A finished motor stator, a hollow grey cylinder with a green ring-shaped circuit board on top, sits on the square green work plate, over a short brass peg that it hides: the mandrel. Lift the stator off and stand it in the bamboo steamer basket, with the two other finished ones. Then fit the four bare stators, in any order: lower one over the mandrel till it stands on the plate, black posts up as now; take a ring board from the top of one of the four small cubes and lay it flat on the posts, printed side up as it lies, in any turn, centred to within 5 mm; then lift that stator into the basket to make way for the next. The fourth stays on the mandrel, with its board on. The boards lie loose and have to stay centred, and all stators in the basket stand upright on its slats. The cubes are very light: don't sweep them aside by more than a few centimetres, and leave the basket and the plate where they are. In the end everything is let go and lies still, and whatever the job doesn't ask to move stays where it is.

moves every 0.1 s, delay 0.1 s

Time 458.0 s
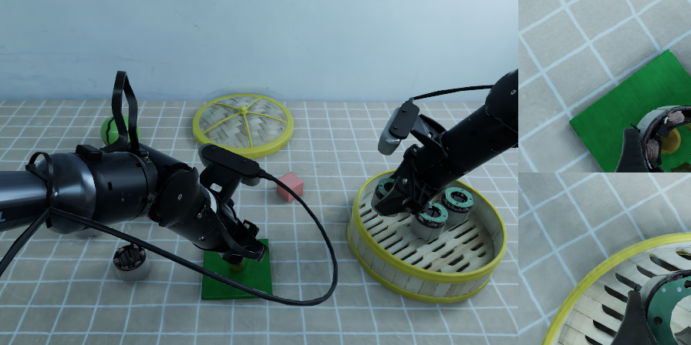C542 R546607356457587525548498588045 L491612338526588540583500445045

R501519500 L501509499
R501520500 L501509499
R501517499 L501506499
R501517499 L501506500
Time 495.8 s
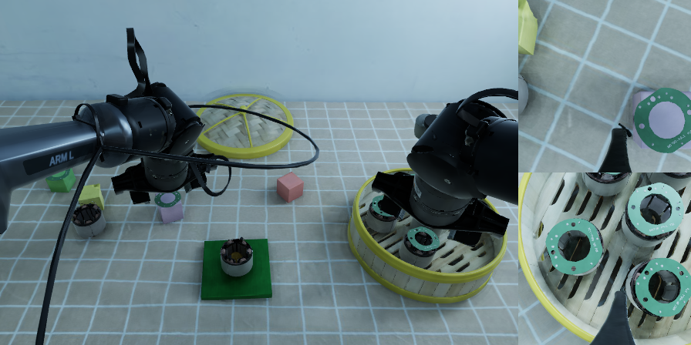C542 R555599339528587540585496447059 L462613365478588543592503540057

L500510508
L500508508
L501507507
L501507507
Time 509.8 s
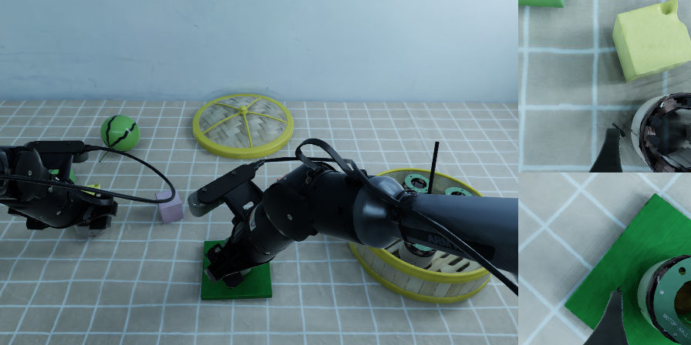C542 R491619338469588535572498570063 L431621358500588548600501500064

R497506504 L502504506
R498505503 L502503505
R499502502 L502501504
L502499503
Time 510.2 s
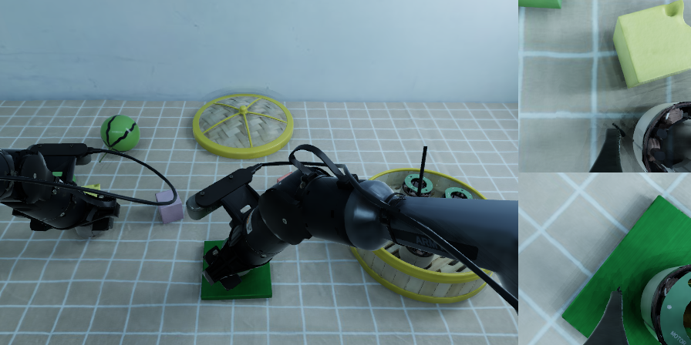C542 R490621338469588535572498570063 L431623358500588548600501500064

L502498502
L502498502
L502498502
L502498501
hold
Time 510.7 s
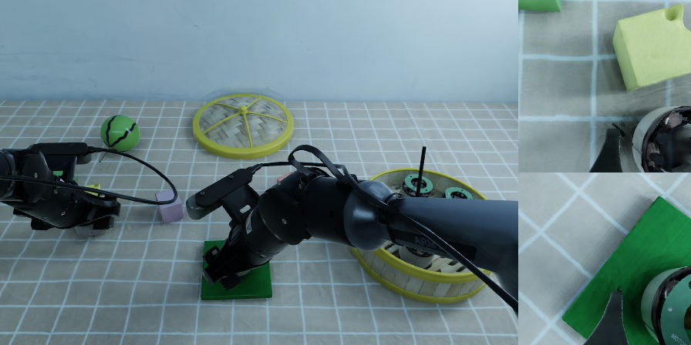C542 R490620339469588535572498569063 L431623359500587549600500500064

hold
hold
hold
hold
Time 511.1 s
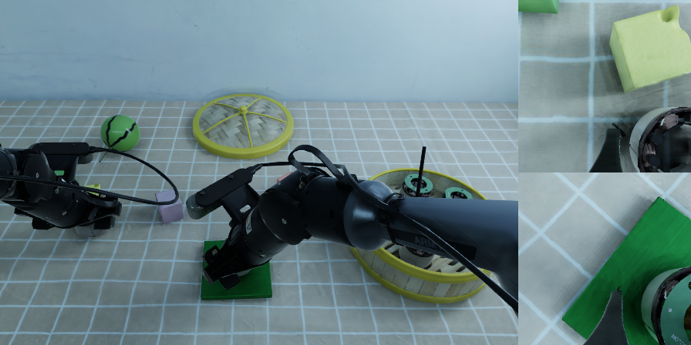C542 R490620339469588535572498569063 L431623359500587549600501500064

R500500501500499500475 L500500500500500499474
R500500500500499500475 L500500500500500499474
R500500500500499500486 L500500500500501500486
R500500500500499499493 L500500500499501500494
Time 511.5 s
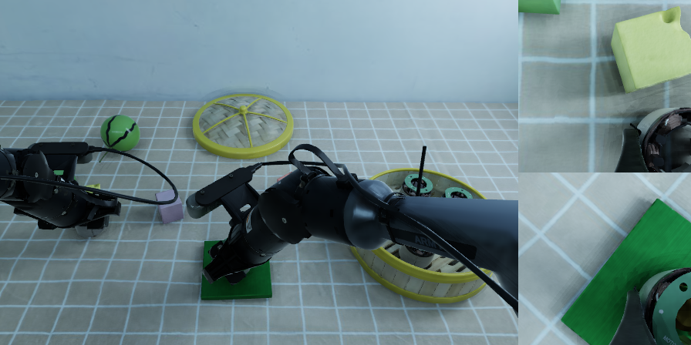C542 R490620339468588536572498569046 L431622359500587549600501499045

R501501500500500499493 L500500500499500500494
R500500500500500500493 L500500500500500500494
R497494502 L500492502500500499504
R495487505 L500484505
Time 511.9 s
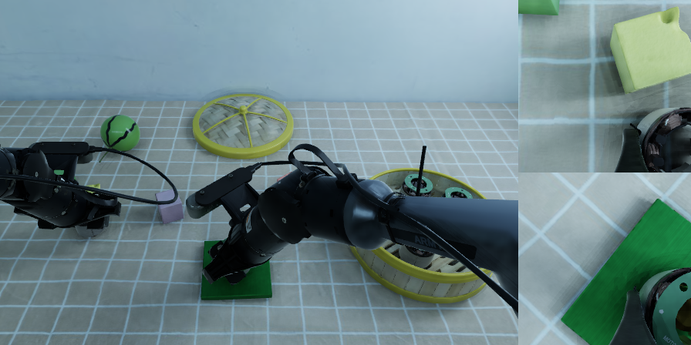C542 R490620339469588535572498569046 L432622359500588548600500499045

R495476505 L501473504
R497466503 L502464504
R505459503 L510461499502503500500
R513455503 L518462496503505501500
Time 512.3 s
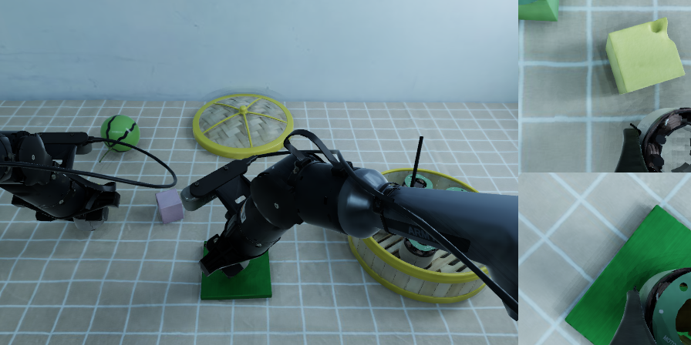C542 R490615339471590533571498570046 L433615359501589546600500497045

R525459503503499502490 L525471494503507501500
R535467505502500502490 L528479493502508500500
R542477505 L527485492502508500500
R545485503 L526488491502508501500
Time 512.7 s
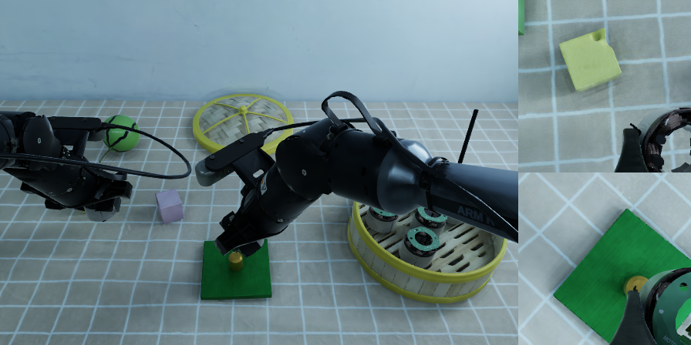C542 R500606340469589534571497571046 L442610356505589546599500489045

R545487502500500502490 L527490490502508500500
R544486502 L528492489502508500500
R543485503502499502490 L527492489502508500500
R542485503502499502504 L528492490502507500500
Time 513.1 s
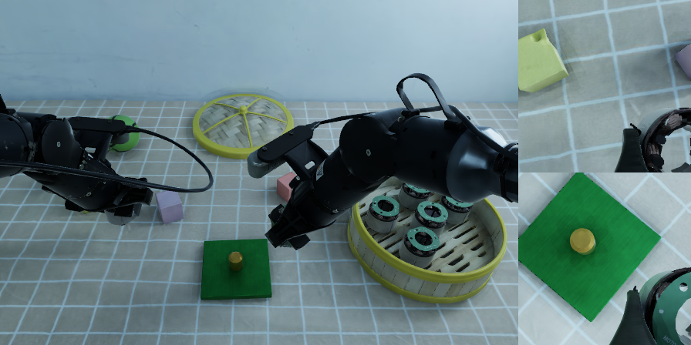C542 R514604341469589533570498572046 L452610353509589545598500480045

R542486502502499502490 L527492490502507500500
R543487501502500502493 L527492490502507500500
R543488500501500502493 L527492490502507500500
R543488500501500501493 L526492490502507500500
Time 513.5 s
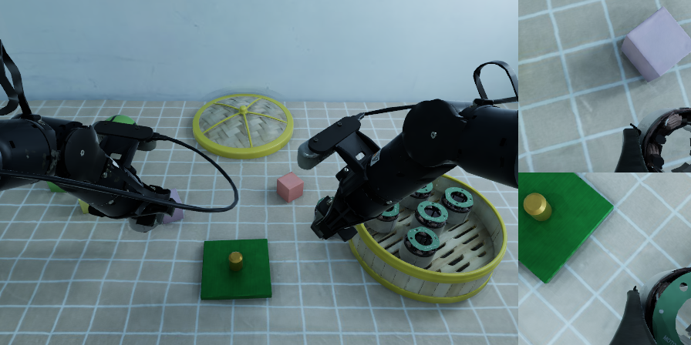C542 R526602342468589533569498572046 L460609350513589544596500472045

R542488500 L526492490502507500500
R542488499 L526492490502507500500
R542488499501499502490 L526492489502507499500
R542489499 L526492489502507499500
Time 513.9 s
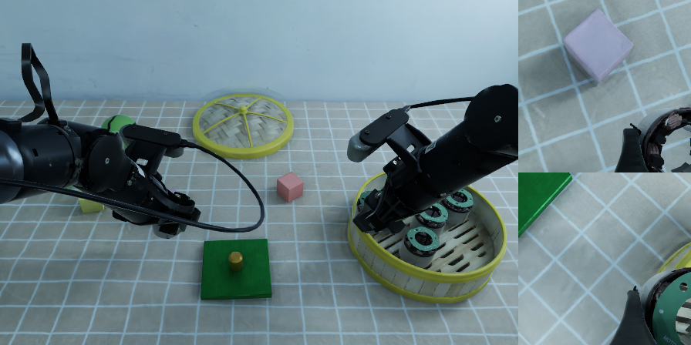C542 R540600343467588533569498573046 L469609347517589543593500463045

R542489498 L526492490502507500500
R542489498 L527493490502508500500
R541489498 L527492490502508500500
R541489498500499501490 L527492491502507499500
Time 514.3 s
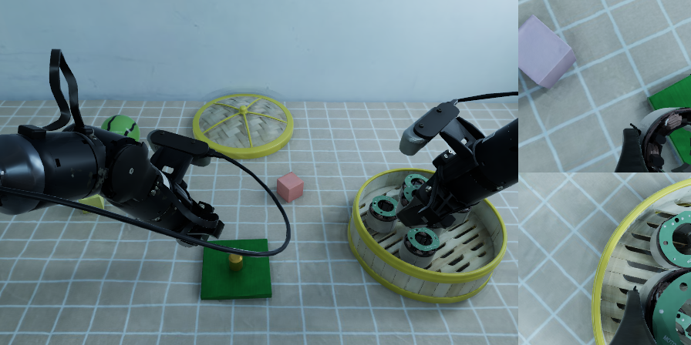C542 R556599344467588533568499573046 L479609342521589541589500454045

R526490498 L518492496502505500500
R523490499 L517493497503504500500
R522492500 L516494498502504500500
R523494500501500502504 L517496497502504499500
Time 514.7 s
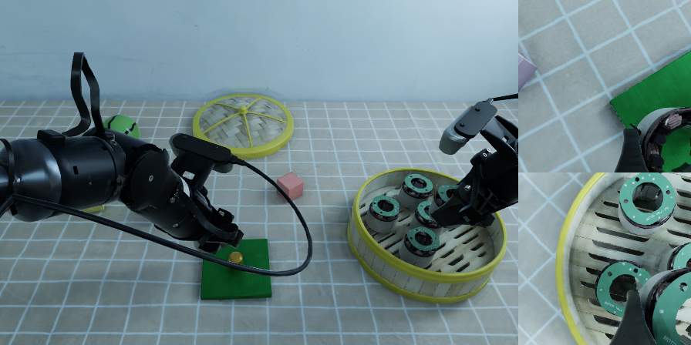C542 R565598343466589532567499574046 L485609339524589540586500449045

R517494501501500502490 L511496500502503499500
R512498501501500502493 L510496500502503499500
R509501501501500502493 L510496501502502499500
R508503500500500502493 L511496501502502499500
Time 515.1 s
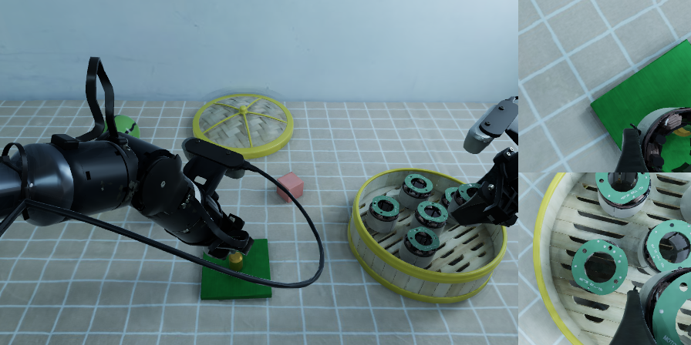C542 R570598344466588533567498575046 L488609338524589539585500447045

R508504500 L510496502503502499500
R507504499 L509495502503502499500
R506504499 L508495503503502499500
R506504498 L508495503503502499500
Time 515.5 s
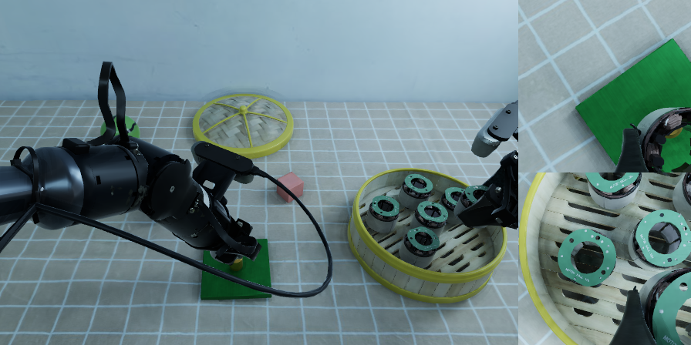C542 R572599344466588533566498575046 L489610337525589538584500445045

R506505498 L508495503503502499500
R504503498 L507494504503501499500
R502501499 L505493505503500498500
L504493505503500498500
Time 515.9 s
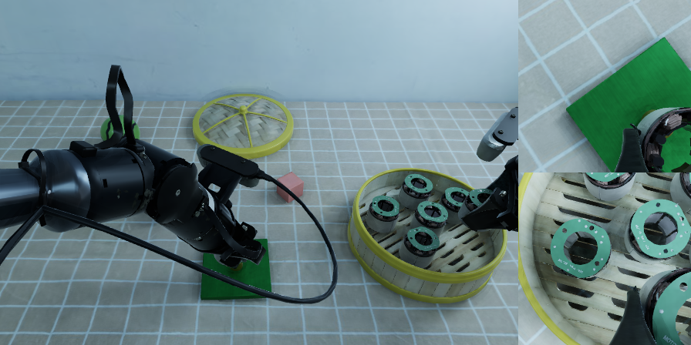C542 R574601344465588532566498575046 L491610337525589538583500444045

L503493506503500499500
L503493505503500499500
L503493505503500499500
L502494504
L501496503
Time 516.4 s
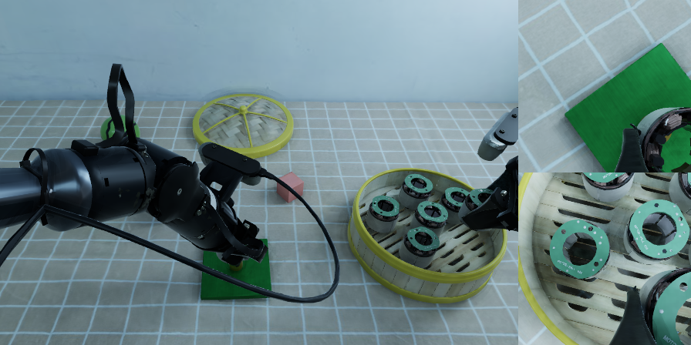C542 R574601344465588533567499574046 L492610337526588539583500444045

L500497502
L500498501
hold
hold
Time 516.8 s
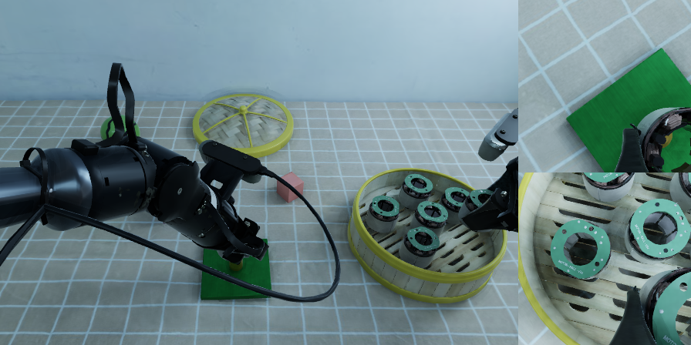C542 R574601344464588532567500574046 L492609338526588540583501444045

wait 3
R499502498 L500500501
R499505497 L501502501
R499506496 L501504501
R499506497 L501506501
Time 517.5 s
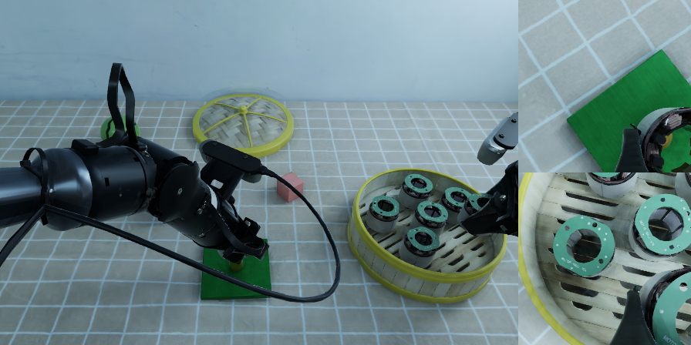C542 R573603343464588531567501574046 L492609338527587540583501444045

R499505498 L500508500
R499505499 L500510499
R499506500 L499511498
R499506501 L498512497
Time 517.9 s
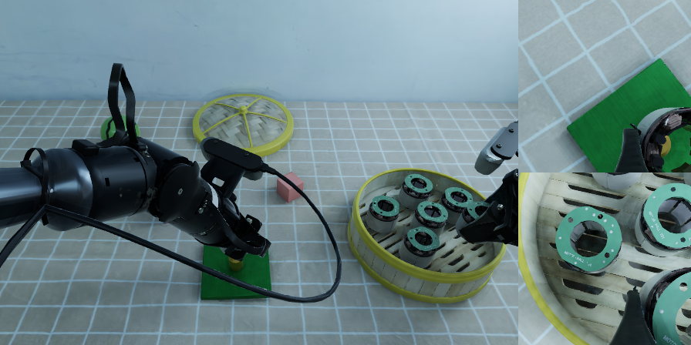C542 R573605342464588532567501574046 L493609339528587542583501444045

R499506501 L497511496
R499507501 L497511496
R499509501 L497512496
R499510501 L497511496
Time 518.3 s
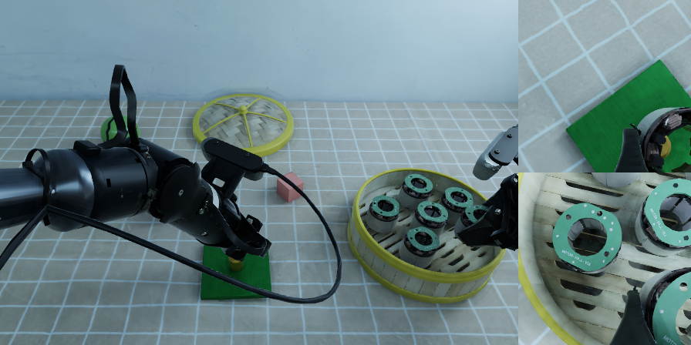C542 R573607342465587533567499574046 L493610339527587541583501444045

R499511501 L498512497
R499512501 L499512498
R499513501 L499510499
R499513501 L500509500
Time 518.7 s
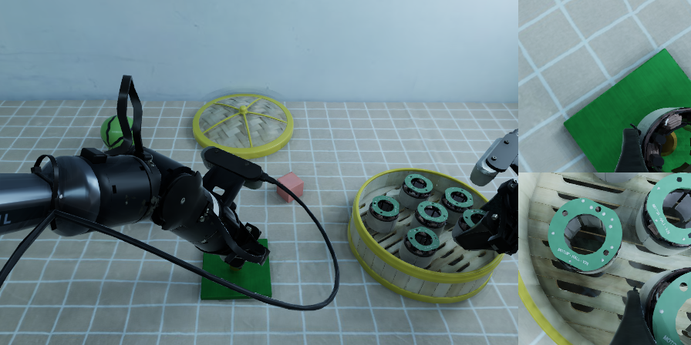C542 R573610342465587533567499574046 L492613338526588540583501444045

R499510500 L500507500
R499510501 L500507500
R499511501 L500507500
R499512501 L500509500
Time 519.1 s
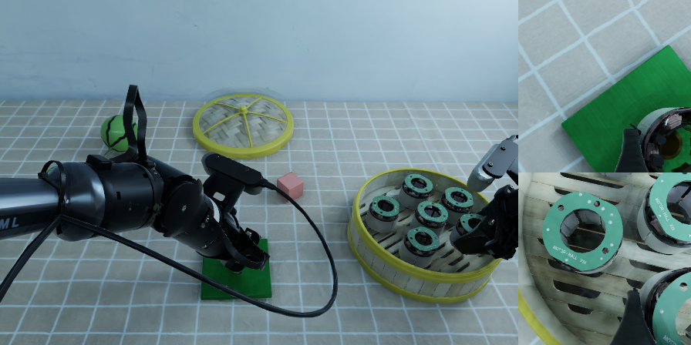C542 R573612342465587534567499574046 L492615338526588540583501444045

R499513501 L500509500
R499513502 L500509500
R499512502 L501509501
R499511501 L501508501
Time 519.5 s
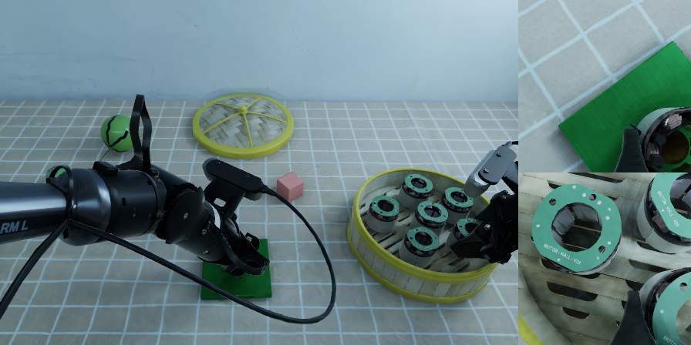C542 R573615343465587534568499574046 L492618338526588540583501444045

R498508500 L500505500
R498506500 L500503499
R498505500
R498504499
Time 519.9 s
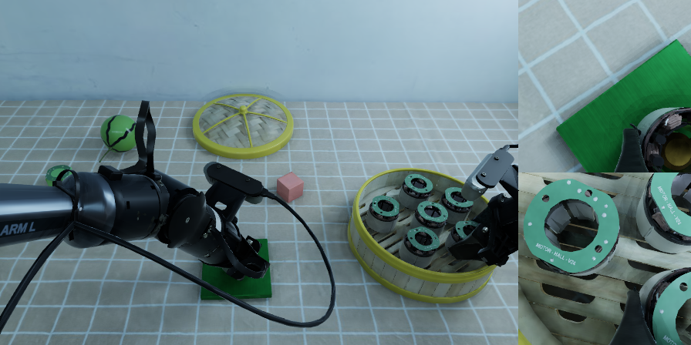C542 R573616343465587534568499574046 L492619339526588540583501444045

R498504499
R498504499
R499503499
R499502500
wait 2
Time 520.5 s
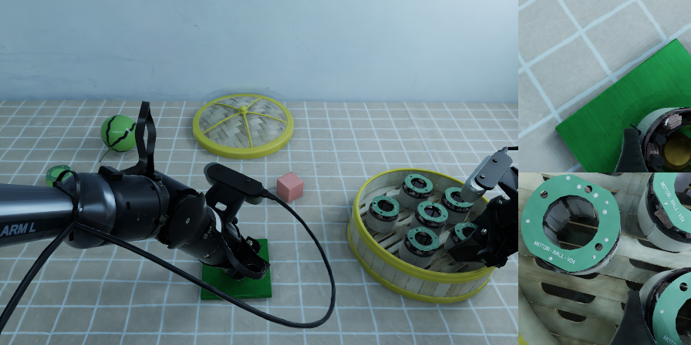C542 R573617343465588533568500574046 L492619338526588540583501444045

R500500500501500500514 L500500500500500499514
R500500500501500500514 L500500500500500499514
R500500500500500500509 L500500500500500500509
L498502499
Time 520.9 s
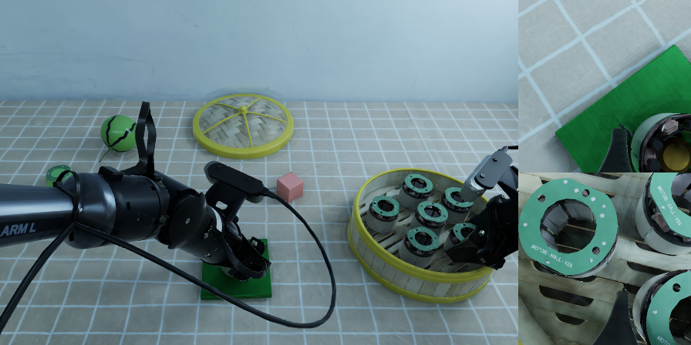C542 R573616343464587534568499574058 L493619339527587541583500444058

R500501498 L498502498
L498502498
R500499499 L498493498
R499497499 L498483498
R499494500 L496469501
R499491501 L495457504
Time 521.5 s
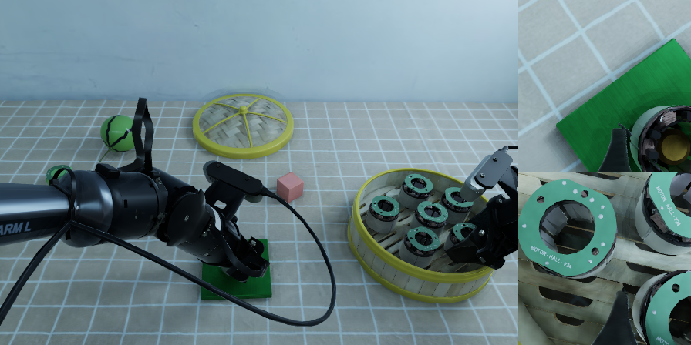C542 R573617343465587534568499573058 L492616338526588540583500444058

R499491501 L495462505501499499500
R499487502 L484473509500496499500
R499484502 L473482514500494500500
R499481502 L465490517499492500500
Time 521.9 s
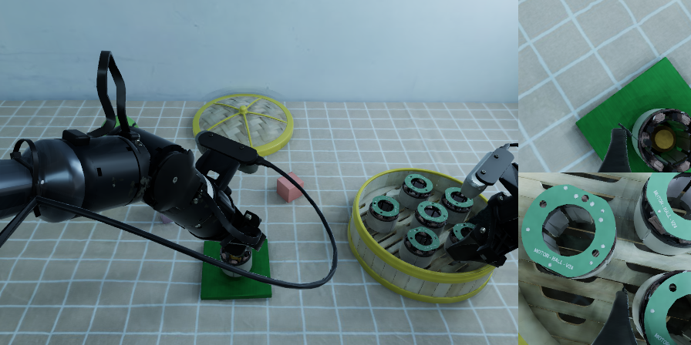C542 R573614344465587534569500573058 L487606341525588541585501447058

R499479501 L463494519500492500500
R499478501 L463496520500492499500
R499477500 L463497520501492499500
R500479500 L463498519501492499500
